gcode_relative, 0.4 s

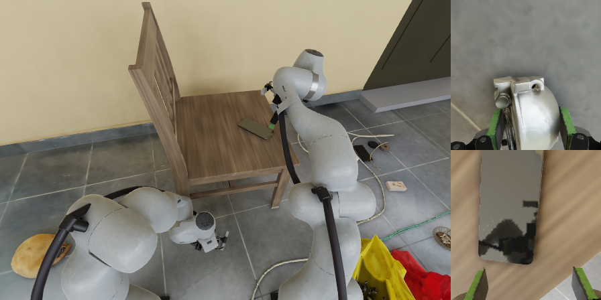R 659 -255 477, 6 21 -97, 84 -53 -6, 87. L 303 87 23, 17 8 -98, -94 32 -14, 60. Camera -103 10 1146, 66 -4 -75, -3 -100 2

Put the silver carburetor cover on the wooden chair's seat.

T1 G91 G1 X-19.7 Y-39.4 Z-5.3 A5.6 B-0.5 C4.1 S87.6
T2 G91 G1 X-2.0 Y-2.6 Z11.0 A0.0 B0.0 C-0.1 S19.4
